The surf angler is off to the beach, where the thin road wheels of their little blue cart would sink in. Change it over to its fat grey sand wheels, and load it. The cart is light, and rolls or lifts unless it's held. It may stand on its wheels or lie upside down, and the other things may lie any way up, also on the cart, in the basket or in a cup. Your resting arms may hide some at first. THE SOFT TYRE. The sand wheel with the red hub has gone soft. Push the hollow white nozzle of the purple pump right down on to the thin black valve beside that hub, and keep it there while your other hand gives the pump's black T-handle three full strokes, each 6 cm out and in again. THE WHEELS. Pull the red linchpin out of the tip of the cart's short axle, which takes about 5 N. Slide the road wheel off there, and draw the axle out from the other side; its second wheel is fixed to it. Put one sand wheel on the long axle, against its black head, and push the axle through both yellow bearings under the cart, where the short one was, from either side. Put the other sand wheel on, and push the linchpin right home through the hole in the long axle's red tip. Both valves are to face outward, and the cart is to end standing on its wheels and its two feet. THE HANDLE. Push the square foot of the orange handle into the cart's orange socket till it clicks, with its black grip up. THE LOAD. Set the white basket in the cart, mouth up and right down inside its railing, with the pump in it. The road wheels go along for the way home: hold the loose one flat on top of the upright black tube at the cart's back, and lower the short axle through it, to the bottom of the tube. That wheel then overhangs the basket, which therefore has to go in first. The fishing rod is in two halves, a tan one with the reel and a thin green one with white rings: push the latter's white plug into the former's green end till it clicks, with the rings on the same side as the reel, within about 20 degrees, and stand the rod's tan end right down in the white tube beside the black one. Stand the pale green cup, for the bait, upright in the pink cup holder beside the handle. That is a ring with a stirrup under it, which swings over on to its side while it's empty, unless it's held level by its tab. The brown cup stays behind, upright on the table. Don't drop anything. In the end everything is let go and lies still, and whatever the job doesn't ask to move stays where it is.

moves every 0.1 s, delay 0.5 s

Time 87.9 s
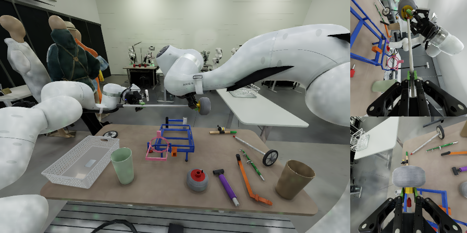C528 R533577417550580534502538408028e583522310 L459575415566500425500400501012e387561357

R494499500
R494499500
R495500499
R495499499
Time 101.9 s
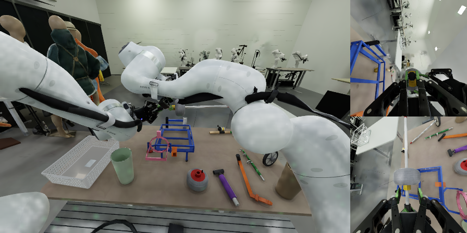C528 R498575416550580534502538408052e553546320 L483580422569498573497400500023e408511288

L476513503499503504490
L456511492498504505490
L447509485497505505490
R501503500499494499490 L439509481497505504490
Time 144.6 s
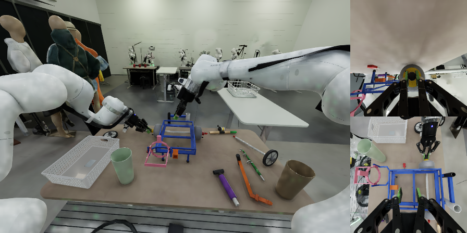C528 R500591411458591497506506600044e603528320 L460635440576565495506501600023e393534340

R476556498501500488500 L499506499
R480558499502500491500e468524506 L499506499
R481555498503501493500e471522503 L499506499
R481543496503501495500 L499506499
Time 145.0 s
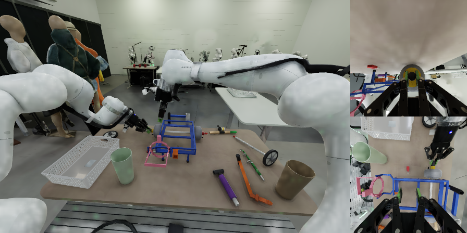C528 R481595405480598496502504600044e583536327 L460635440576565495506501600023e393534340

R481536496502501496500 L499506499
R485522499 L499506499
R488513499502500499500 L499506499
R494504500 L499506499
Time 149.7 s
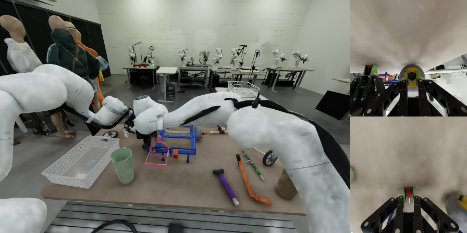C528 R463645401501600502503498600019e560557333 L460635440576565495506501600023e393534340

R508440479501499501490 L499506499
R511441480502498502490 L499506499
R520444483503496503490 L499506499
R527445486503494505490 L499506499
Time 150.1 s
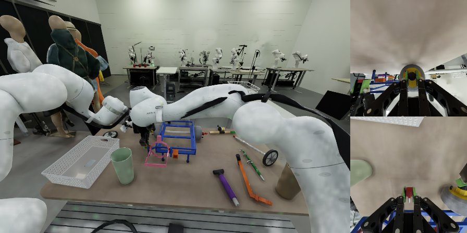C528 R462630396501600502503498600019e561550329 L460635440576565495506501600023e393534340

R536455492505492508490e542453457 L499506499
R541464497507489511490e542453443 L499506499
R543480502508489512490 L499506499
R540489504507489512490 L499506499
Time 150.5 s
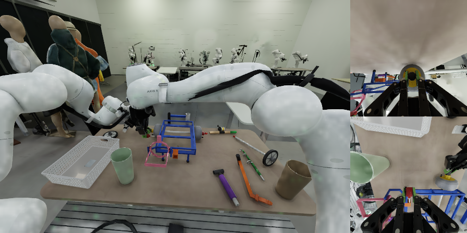C528 R465604388499600505501495600019e568537321 L460635440576565495506501600023e393534340

R534497507505489512490 L499506499
R531499508504490512490 L499506499
R530503509503489512490 L499506499
R533505511502489513490 L499506499
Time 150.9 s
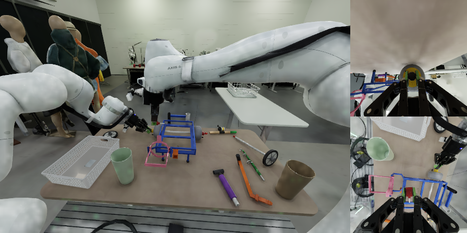C528 R479585386485598513489486598019e582520304 L460635440576565495506501600023e393534340

R536509514500489516490 L499506499
R539511516500489517490 L499506499
R543516519497489520490 L499506499
R543517522494489523490 L499506499
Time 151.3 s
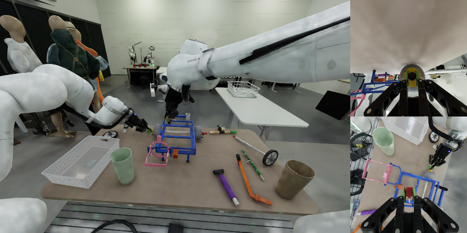C528 R494582390466593516477475594019e586512283 L460635440576565495506501600023e393534340

R544521527491492525490 L499506499
R543522528489495525490 L499506499
R538522527487499525490 L499506499
R537522528485502525490 L499506499
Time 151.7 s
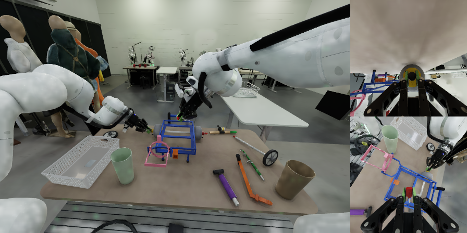C528 R510585397443582509469468590019e588512281 L460635440576565495506501600023e393534340

R537524530485506525490 L499506499
R535524531484509525490 L499506499
R530522530486511522490 L499506499
R526520529488511519490 L499506499
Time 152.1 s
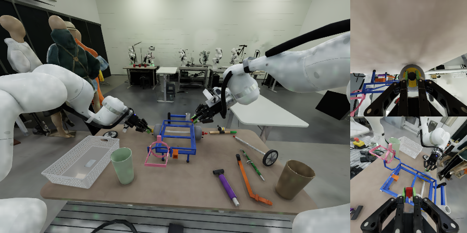C528 R529594408417556493473471592019e600516300 L460635440576565495506501600023e393534340

R519517526491509513490e514526521 L499506499
R515515523493507510490e509523518 L499506499
R508510518496504505490 L499506499
R505508514499502502490 L499506499
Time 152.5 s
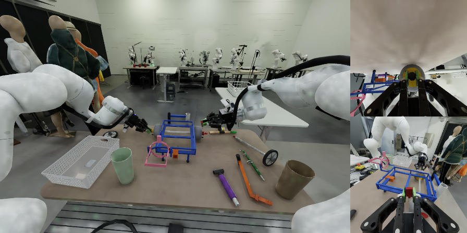C528 R545605421402520495492487599019e616530320 L460635440576565495506501600023e393534340

R503503507 L499506499
R500501502 L499506499
R498501499 L499506499
L499506499
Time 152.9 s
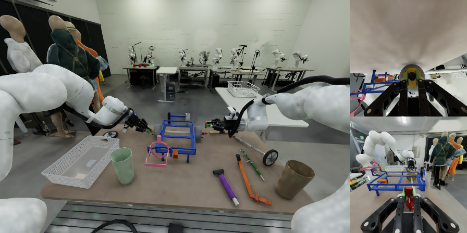C528 R553613431400501507507500600019e624541329 L460635440576565495506501600023e393534340

L499506499
L499506499
L499506499
L499506499
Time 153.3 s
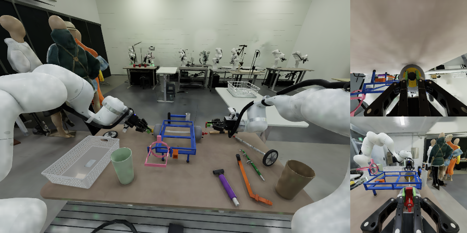C528 R554614434400500508508500600019e625543331 L460635440576565495506501600023e393534340

R500502500499500499490 L499506499
R501505500 L499506499
R500506500 L499506499
R500507500 L499506499
R500506500 L499506499
R500505501 L499506499
R500506501 L499506499
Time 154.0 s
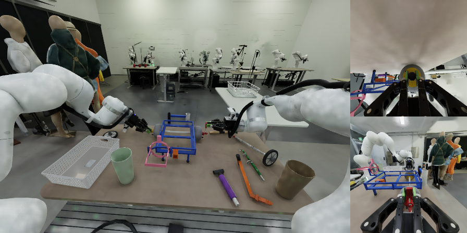C528 R554615434400501508508501600019e624544331 L460635440576565495506501600023e393534340

R500506501 L499506499
R500507501 L499506499
R500506501 L499506499
R499507500 L499506499
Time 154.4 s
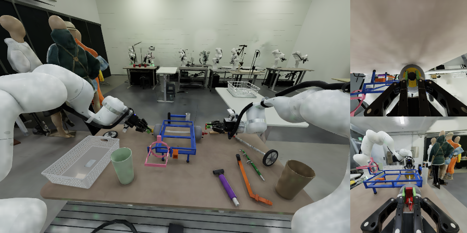C528 R554617434400502508508501600019e625545332 L460635440576565495506501600023e393534340

R499507500 L499506499
R499508500 L499506499
R498508500 L499506499
R498509500 L499506499
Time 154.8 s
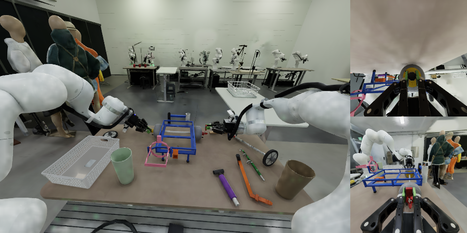C528 R555620434400502508508501600019e625546332 L460635440576565495506501600023e393534340

R498509500 L499506499
R498507500 L499506499
R498507500 L499506499
R498508500 L499506499
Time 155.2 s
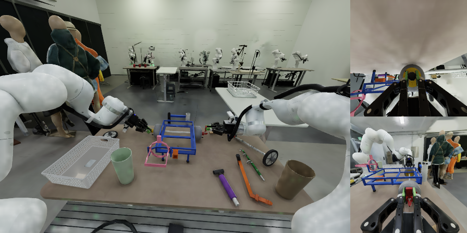C528 R555622434400501508508501600019e626547333 L460635440576565495506501600023e393534340

R498507500 L499506499
R498510500 L499506499
R500500500 L499506499
R500500500500500500490 L499506499
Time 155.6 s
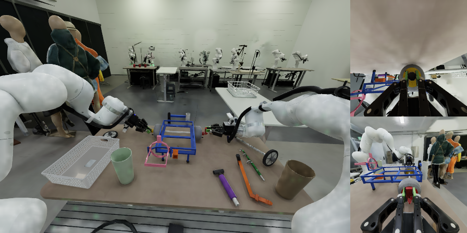C528 R555625434400501508508501600019e626549334 L460635440576565495506501600023e393534340

L499506499
L499506499
L499506499
L501504499
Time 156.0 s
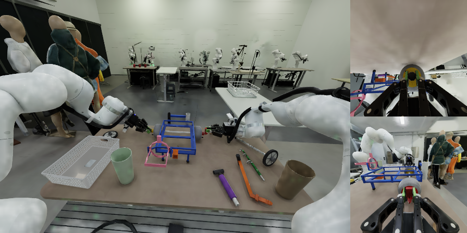C528 R555625434400501508508501600019e626550335 L460635440576565495506501600023e393534340

L504503500
L505503500
R500500500500500500524 L505503500500500501524
R498500500500500500524 L504503500500500500524
R498500500500500500524 L503503500500500500524
R500500501500500500516 L499501501500500500516
R502499501500500500507 L497499501500500500507
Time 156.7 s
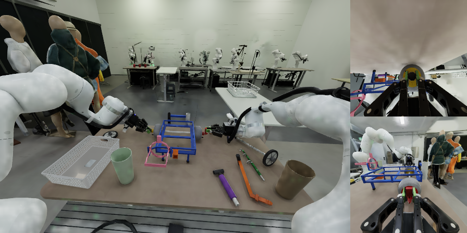C528 R555625434400501508508501600019e626549335 L460635440576565495506501600023e393534340

L498499500
hold
hold
hold
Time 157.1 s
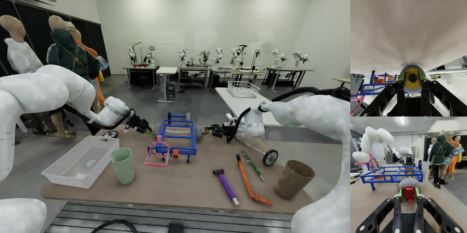C528 R554625434400501508508501600040e626550335 L462636440575566494506501600043e394534340

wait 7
R507496499 L497495501
R514492499 L493491501500501501500
R522487498 L486485501
R523486497 L482484501
R518486495501498498500 L478482497499499504483
R513486493502495497500 L478481494499498508483
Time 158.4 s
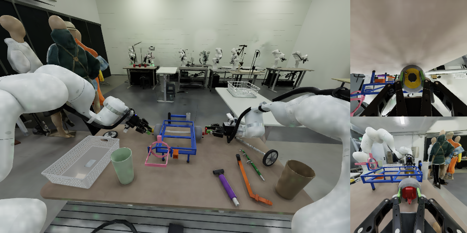C528 R555625434400501507507501600043e626549334 L461636440575566494507501600047e394534340

R493485487504491493500 L481475475499496515486
R477485482506488491500 L482475458498495520500
R457483477508485488500 L487475443498495523500
R450482474509483487500 L492477440498495523500
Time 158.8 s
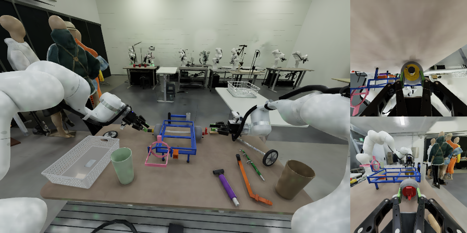C528 R563620433400501507507501600043e628547332 L455630440574567494507501600045e393531337

R450481473510481487500 L497480440498495522500
R451480474510481488500 L499478440498495521500
R453478474509480488500 L500477439498496519500
R453478472509479488500 L501476438499496519500
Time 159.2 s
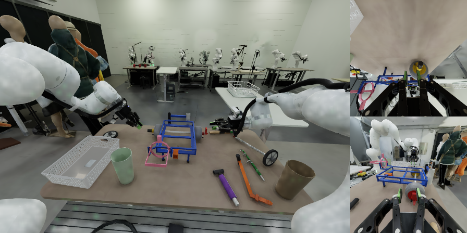C528 R558613427401511492491493599043e624543330 L446619428557582495501505600030e396520321

R455477472511477487500 L501479440499496517500
R457477472511477487500 L501480441499497515500
R459476470511476487500 L498489450499498510500
R460477469512475487500 L496495457500498507500
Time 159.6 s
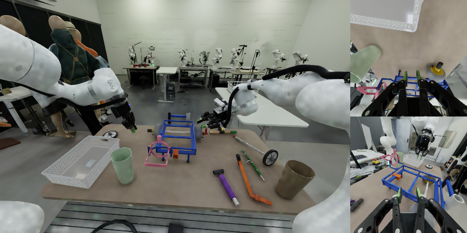C528 R536605415411532468461483590043e612536328 L445609402529596495493507599030e400511293

R460480468512475486500 L497502471500499504500
R460482468512475485500 L499503480
R463486467511477486500 L501502492
R466488468510479488500 L501501498
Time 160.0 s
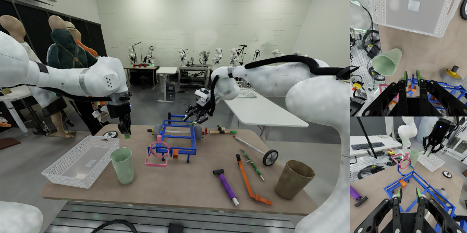C528 R516595402434554447429480568043e599534328 L446600376505600494487507599030e401511270

R473493473508484491500 L502499501
R477496477506488493500
R484499484503493496500
R489499488502496497500
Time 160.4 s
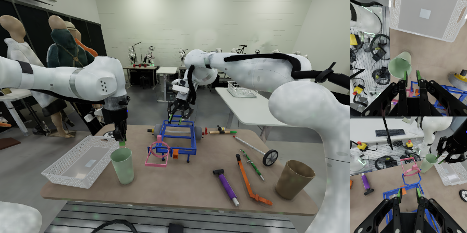C528 R499587387470574441406488533043e584536328 L444600365499600494485506599030e400513259

R495499496
R499499498
hold
hold
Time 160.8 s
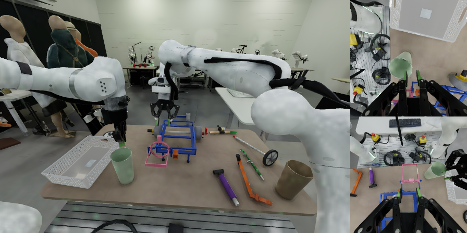C528 R487584375493583445401498510043e571540327 L444600365500600494485506599030e400513258

hold
hold
hold
L498506500
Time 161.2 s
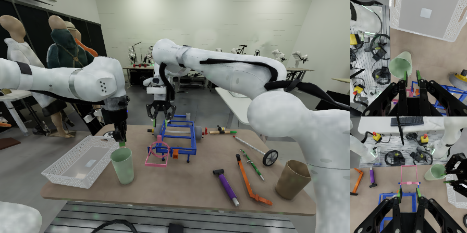C528 R485584373496584446400500508043e568541326 L444600365500600494485506599030e400513258

L496513500
L496519499500499500500
L497520499
L499516499
L500514499
L501511499
L500510499
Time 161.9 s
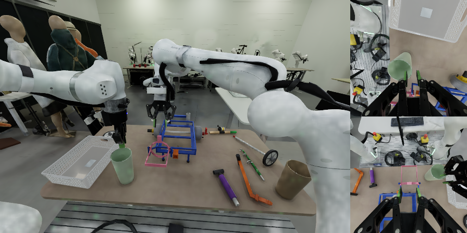C528 R485584373496584446400500508043e568541326 L443603365500600493485507599030e400513259

L500505500500500500470
L500502500500500500470
L500500500500500500473
L500500500500500500483
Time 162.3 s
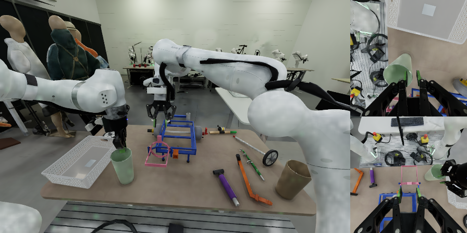C528 R485584373496584446400500508043e568541326 L443610364500600493485507599030e400513260

L500500500500500500492
hold
hold
hold
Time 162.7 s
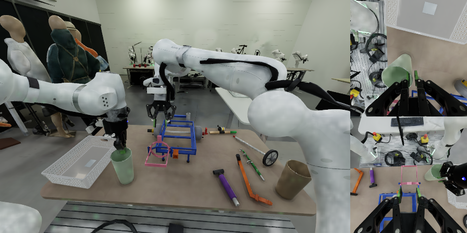C528 R485584373496584446400500508043e568541326 L443612364500600493485507599012e400513260

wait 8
R500505497
R500511493
R500516490
R499517489
R499515490
R499514491
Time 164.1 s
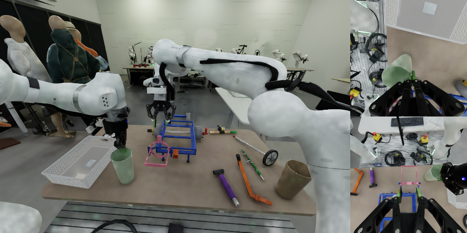C528 R485584373496584446400500508043e568540326 L443612364501600493485507599004e400513260

R500510493
R499507494
R499503497500499500460
R500501499500499500460
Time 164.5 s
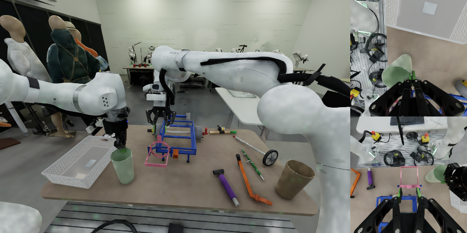C528 R485590369496584446400500508043e571536323 L443612364500600493485507599004e400513260

R500500500500500500460
R500500500500500500469
R500500500500500500478
R500500500500500500481
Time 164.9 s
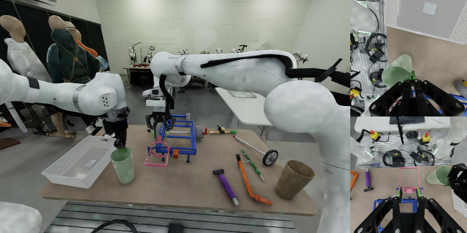C528 R485594367496584446400500508042e573533321 L443612364500600493485507599004e400513260

R500500500500500500481
R500500500500500500481
hold
hold
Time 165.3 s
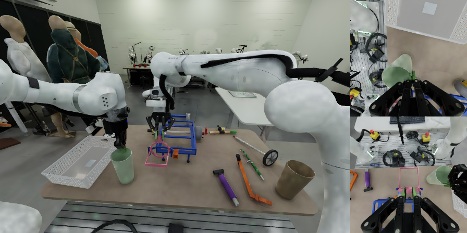C528 R485595367496584446400500507019e573533321 L443612364500600493485507599004e400513260

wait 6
R499500497506500499490
R499500494512500499490
R500501488520500498490
R500502485523500498490
R500505486525500498490
R501507487524500498490
R501509489524500498490
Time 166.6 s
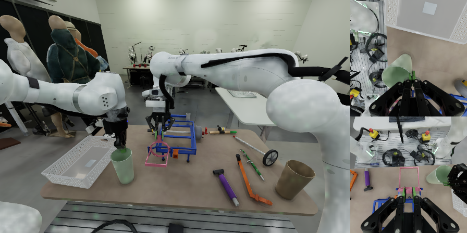C528 R485595367496587450400500508019e574531318 L443612364500600493485507599004e400513260

R501508489524500498490
R501509490524500499490
R502509491524500499490
R501510493524500499490 L500491500
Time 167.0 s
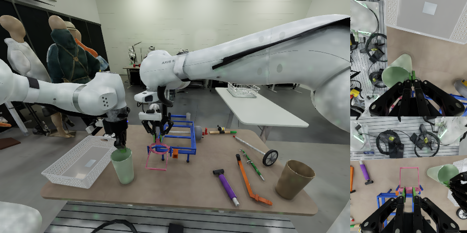C528 R484595361499598482400500508019e579518298 L443612364500600493485507599004e400513260

R501509493524500498490 L500483500
R501510495525501498490 L501472501500499501496
R501510496525501498490 L501469501
R502512497524500499490 L508458504500495501496
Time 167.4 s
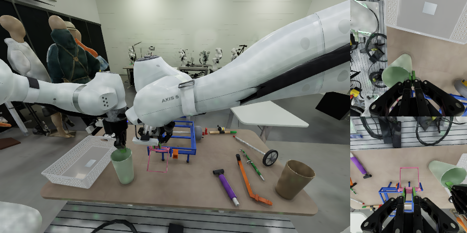C528 R484598357501598518400500507019e582512280 L443612364500600493485507599004e400513260

R502510499524500499490 L514448505500492502496
R501511501524500499490 L524440507500492502496
R500511501524501499490 L531439510500491502496
R499508503518501499490 L536444515500490501496
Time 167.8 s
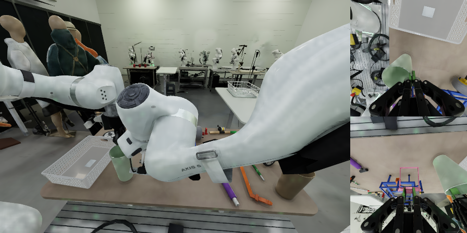C528 R483603353504586551400500507019e584511270 L443604364500600493484507599004e400513258

R500505503513501499490 L538447515499491500496
R500501503506501500490 L541465515499492499496
L540479515499492499496
R501498501 L537501513499494499496
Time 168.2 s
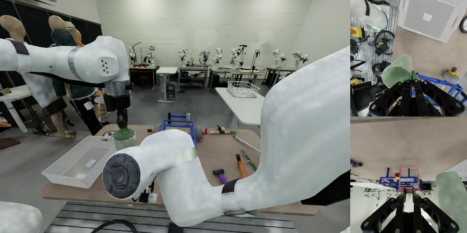C528 R484608352505563578400500506019e582512269 L451583365498600494474505596004e401513260

R502498501 L534512511499496499496
R502498501 L525514509500497499496
R502498501 L519509507
L508500504
